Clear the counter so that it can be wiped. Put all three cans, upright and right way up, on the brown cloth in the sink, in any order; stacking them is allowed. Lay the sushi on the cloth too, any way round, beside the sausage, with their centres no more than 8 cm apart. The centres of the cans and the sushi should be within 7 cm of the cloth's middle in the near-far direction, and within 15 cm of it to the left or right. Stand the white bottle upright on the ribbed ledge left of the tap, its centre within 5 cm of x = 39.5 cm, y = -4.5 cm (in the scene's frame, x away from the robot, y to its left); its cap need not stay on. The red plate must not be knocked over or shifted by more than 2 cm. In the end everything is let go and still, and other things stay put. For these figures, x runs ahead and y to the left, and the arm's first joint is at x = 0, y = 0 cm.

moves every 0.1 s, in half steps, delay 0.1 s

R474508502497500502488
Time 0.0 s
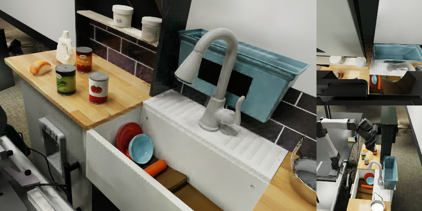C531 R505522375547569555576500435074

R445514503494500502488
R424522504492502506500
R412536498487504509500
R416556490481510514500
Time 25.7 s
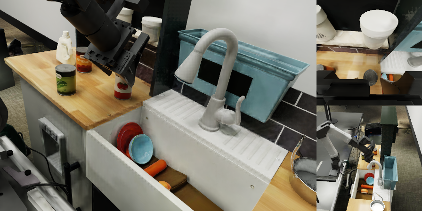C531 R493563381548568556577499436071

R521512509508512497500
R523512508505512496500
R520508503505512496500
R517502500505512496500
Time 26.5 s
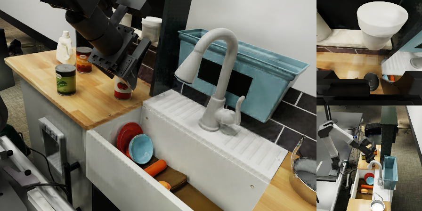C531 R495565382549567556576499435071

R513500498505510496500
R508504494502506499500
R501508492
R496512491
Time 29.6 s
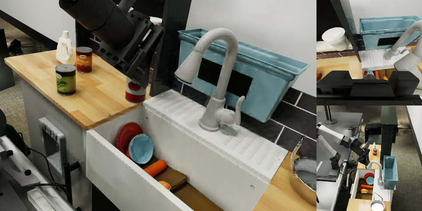C531 R505553358561563548562499422038

R503510423496490505490
R509508431498490504490
R516508437498490504490
R524510445500488503490
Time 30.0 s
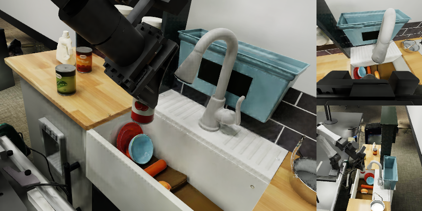C531 R510555344563564544558499418038

R531512450500488503490
R541516458500486503490
R552508462503484498490
R566500469504482492490
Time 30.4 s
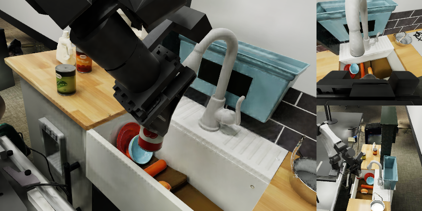C531 R514561332560569540554502416038

R584488473505482484490
R597488486506478478490
R604492493507478475490
R602506507505476476490
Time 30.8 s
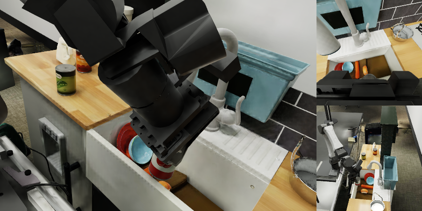C531 R523569325555572542556506417038

R601512516504474475490
R597518524504474475490
R594520527504476475490
R590526531504476475490
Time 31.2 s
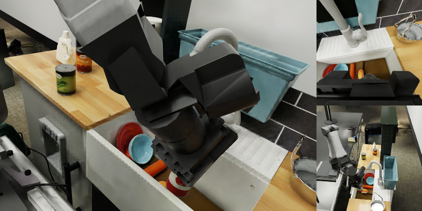C531 R530578326552572546561507421038

R586530533504478475490
R579530537504478475490
R573528536504478475490
R564506530504482475490
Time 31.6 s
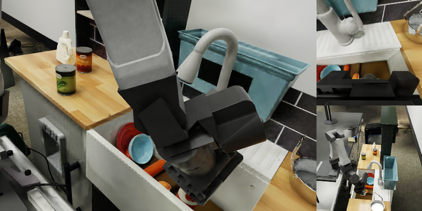C531 R536589328549572549566507425038

R561502525505484476490
R556498526505486476490
R551500525505486479490
R542504524504488482490
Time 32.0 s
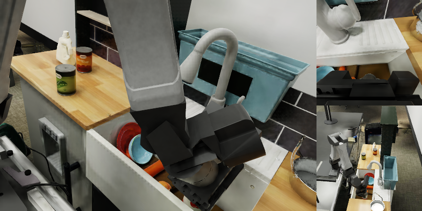C531 R540596330550570551568505427038

R540500520505488484490
R540498520504488485490
R537496520504488485490
R537494520504488485490
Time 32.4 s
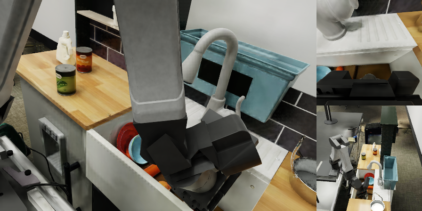C531 R540599330550569551568504427038

R536494518504488485490
R533498518505490486490
R529502519503490488490
R525500517503490490490
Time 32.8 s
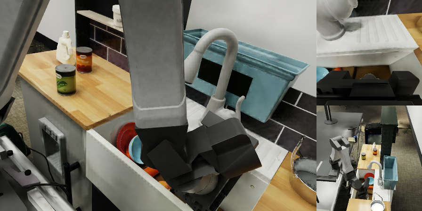C531 R542599331552567553569503428038

R523498515501492492490
R519498513501492494490
R519498513501492494490
R519498513501492494490
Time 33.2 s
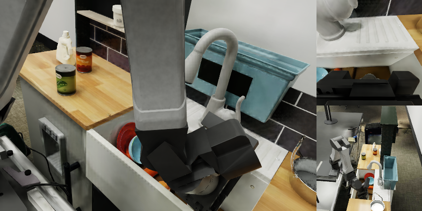C531 R542600331552567553570503428038

R519498513501492494490
R517498513501492494490
R511498509499494496490
R506500508500494497490
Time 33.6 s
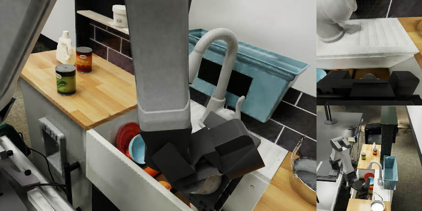C531 R544599332552566554571502429038

R504500505
R501500504
hold
hold
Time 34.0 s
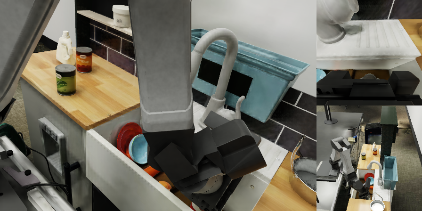C531 R545599332552565555572501431038

hold
R498498501500500500533
R498498501500500500533
R498498501500500500532
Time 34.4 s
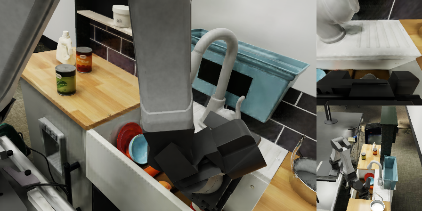C531 R545600333552565555573501431059

R499498498500502500511
hold
hold
hold
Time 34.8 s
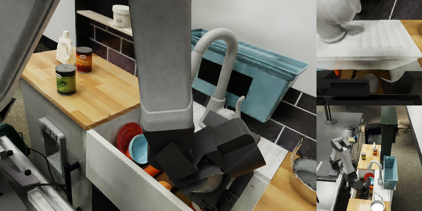C531 R545600333552565555573501431070

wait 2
R498476497
R495454494500506500500
R491432487500512503500
R487416482498520504500
R477416472494530509500
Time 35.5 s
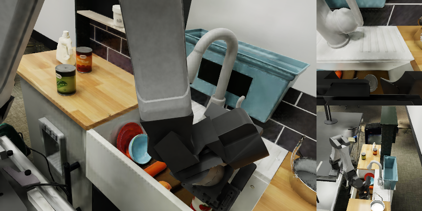C531 R545593333553564555572500430070

R460428462491540514500
R444442454491548521500
R435450451491552524500
R429454450492552526500
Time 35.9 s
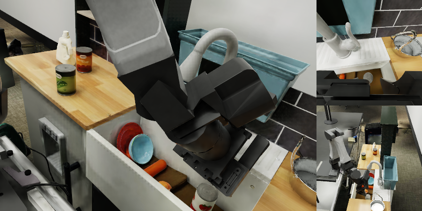C531 R542577328563565543558498418070

R425456451492552526500
R418458456492548526500
R413462459493542528500
R406466470493532528500
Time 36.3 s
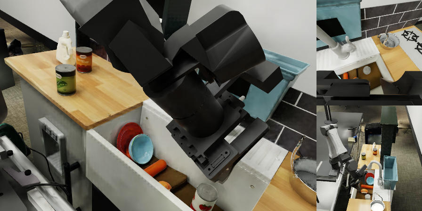C531 R536567323567568530542499409070

R402466478494524526500
R402466495493514525500
R404464508493506520500
R408466523493498520500
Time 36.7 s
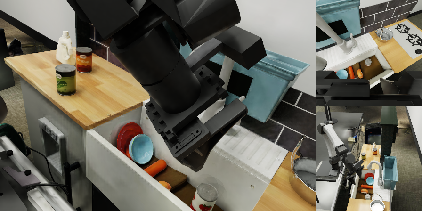C531 R523560323563574523535500406070

R412466529491496519500
R420468536491494519500
R424468538492496516500
R428472540491496514500
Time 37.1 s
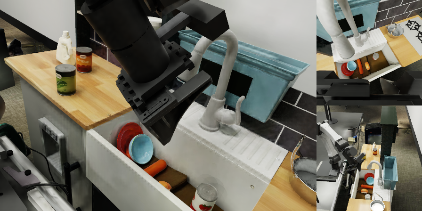C531 R512556330555579526542501409070

R428474540491498514500
R434476541489500513500
R435476540489502513500
R438478540490502510500
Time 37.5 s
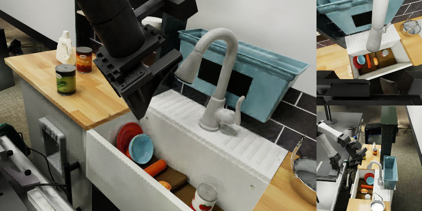C531 R499554342546584529552501415070

R440480539490502510500
R441484538489502508500
R441486538489502508500
R441486538489502505500
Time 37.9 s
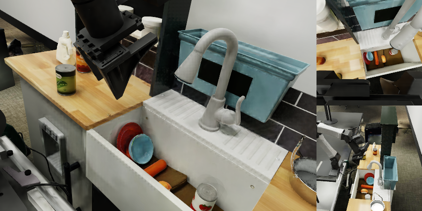C531 R488553351539587529559501419070

R444484539491502504500
R444484539491502504500
R445484540492502503500
R442484540494500502500
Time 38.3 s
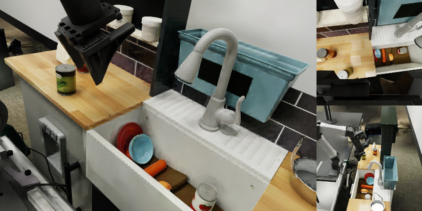C531 R479552359534590529564500424070

R442486540494498499500
R467486522
R470486520498504497500
R473486517498504497500
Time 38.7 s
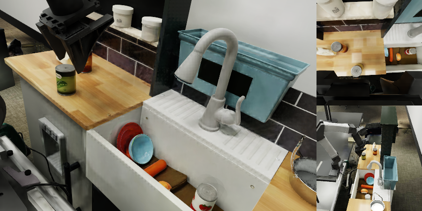C531 R468552366530591529570500428070

R469484522498500497500
R480486517
R487486512499504496500
R489486508499504496500
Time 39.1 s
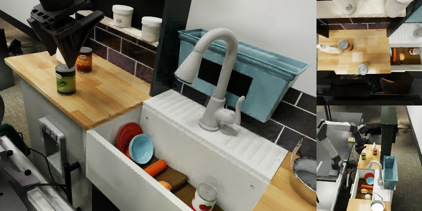C531 R463551370528591529571500430070

R485486511499502496500
R488486511499502496500
R491488509
R493488508498502494500
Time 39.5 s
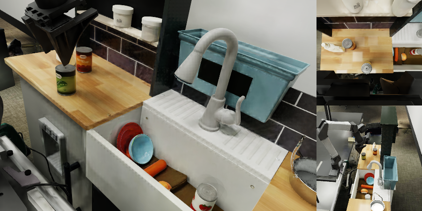C531 R460551371527591530573500431070

R493488508
R493486508499502496500
R499486506
R504486502501504494500
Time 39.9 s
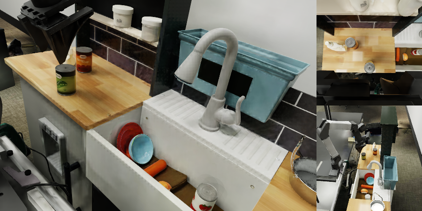C531 R457551373527592530574500433070

R506488501501504494500
R507488500499504496500
R507488500499504496500
R507488500499504496500
R507490500
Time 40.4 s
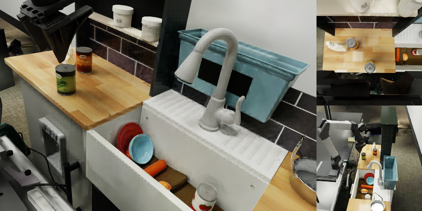C531 R457550373528591530574500432070

R504494499
hold
hold
hold
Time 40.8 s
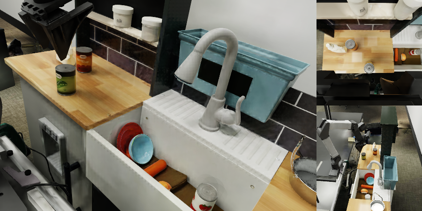C531 R458549373530591529573498431070

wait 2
R506524508
R511544515
R512546516
R513556515
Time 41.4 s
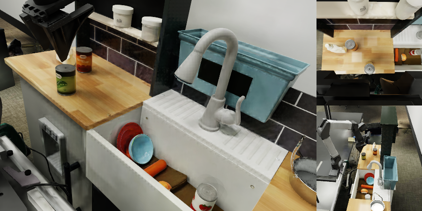C531 R458551374530591529572498431070

R518554514
R518552514
R514542512
R511536512503494500500
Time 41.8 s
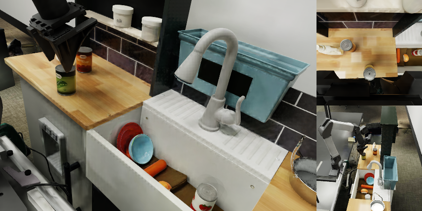C531 R460558376530591527572497430070

R510534510503494500500
R510536507
R510538503
R510536503
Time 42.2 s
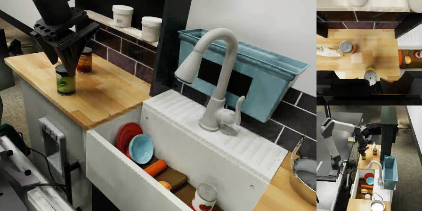C531 R461560378531591529572497431070

R508536501
R508534501
R506528498
R505524496
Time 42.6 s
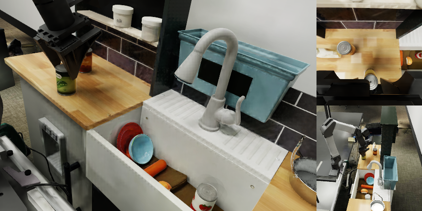C531 R462563379531591529572497431070

R504520495
R502520493
R504520492
R503520490
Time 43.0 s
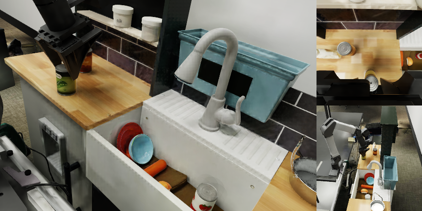C531 R462563379531590530572498431070

R500516493
R497508500
R495502504
R498500504
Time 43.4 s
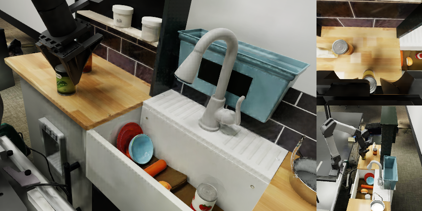C531 R463565378531591529573497432070

hold
hold
hold
hold
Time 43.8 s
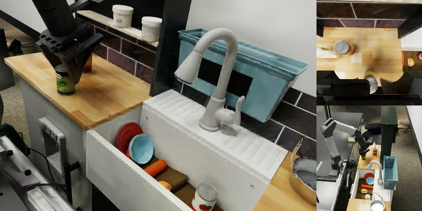C531 R463565379530591530574498432070

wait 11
R500502497500502500460
R500502497500502500460
R499502498500502500460
R500500500500500500462
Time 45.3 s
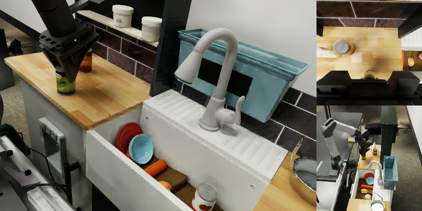C531 R462565378530591530574498432039

R500500500500500500463
R500500500500500500463
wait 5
R505482496
R507464492500502500490
R520448483500506500490
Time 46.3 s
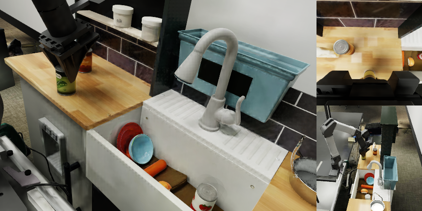C531 R463565378530591529573498432038

R531430475502506499490
R546418471506508498490
R552412469509506499490
R556420464509506499490
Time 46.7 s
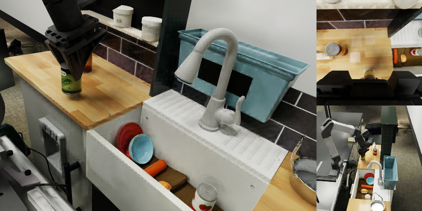C531 R468560373531592525568496427038

R554430458506504498490
R553438454504502499490
R553440454504502499490
R556440454506502498490
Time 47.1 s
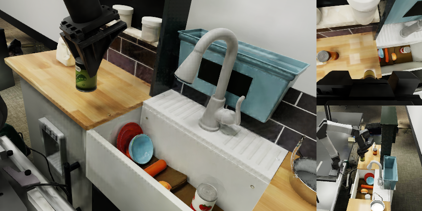C531 R480553363533592521560497420038

R556442454506500495490
R556444454506500495490
R555446453506498495490
R556450451506498495490
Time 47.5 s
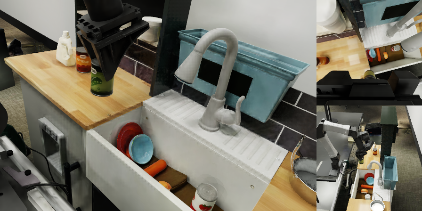C531 R488550355534592518554497416038

R555452450508498494490
R555456450508498494490
R555456450507496492490
R555460450506496491490
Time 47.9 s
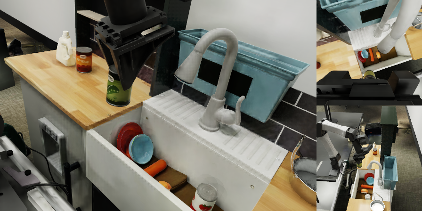C531 R498547344534593516548498412038

R557464449506494491490
R558472450506494491490
R562478450504494492490
R570486456504492492490
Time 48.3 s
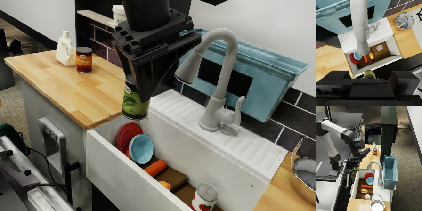C531 R506546333535593515543499410038

R578488460504490492490
R586496472505486486490
R593500479505484484490
R593514489504478482490
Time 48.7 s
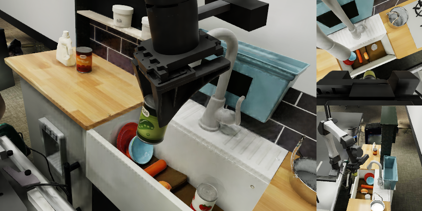C531 R513550324530594514541501409038

R595524495506474481490
R588536502505470479490
R584544506505468479490
R573554508505466479490
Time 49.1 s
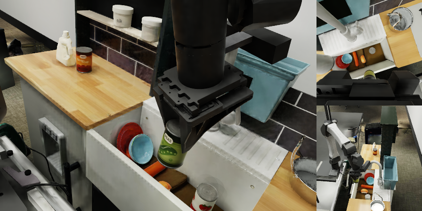C531 R524559322530594519550502414038

R560566508504466485490
R550572508503468488490
R551572509502470486490
R549570509503474483490
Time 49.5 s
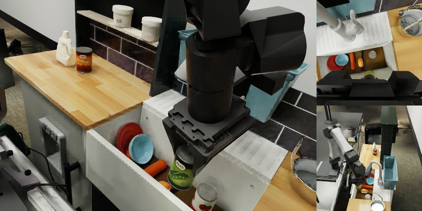C531 R527570322527593524560503420038

R546566509503476483490
R543558508503480483490
R545552507503482483490
R542544506503486483490
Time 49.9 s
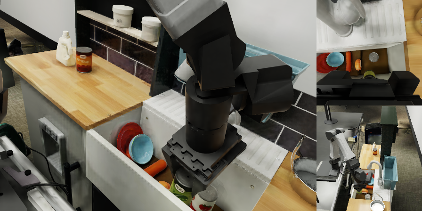C531 R529583322524593526567503426038

R539538506504488485490
R534534505502490486490
R532530506503490488490
R529530506503492488490
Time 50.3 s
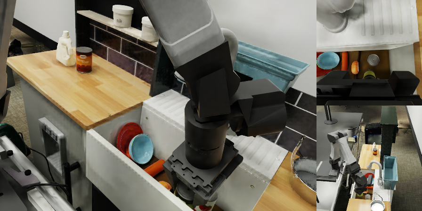C531 R531591323525593528570503429038

R526528506502492489490
R524518505502494489490
R524516505502494489490
R524514505502494489490
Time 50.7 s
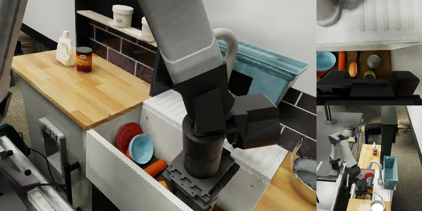C531 R532595323525592529571502430038

R522516503501494492490
R520512503501494492490
R518512504501494492490
R520512503501496492490
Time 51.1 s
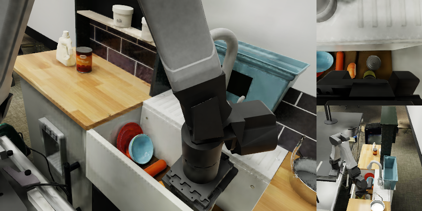C531 R532598323526592529572502430038

R518516504502496493490
R518514504502496493490
R518506504502496493490
R518502504501496492490
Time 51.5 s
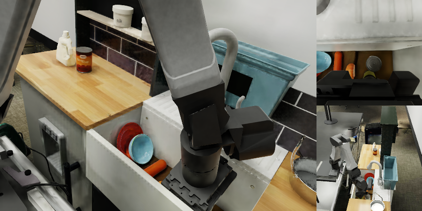C531 R532600323526592529572502430038

R517502503501496492490
R515502504501496494490
R514502502501496494490
R514500502501496494490
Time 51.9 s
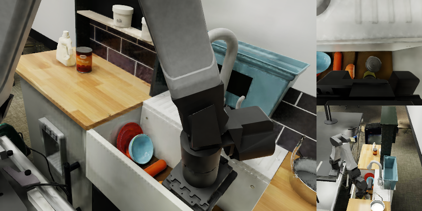C531 R533600323527592529572501431038

R514500502501496494490
R511500502
R508500501
R507500500
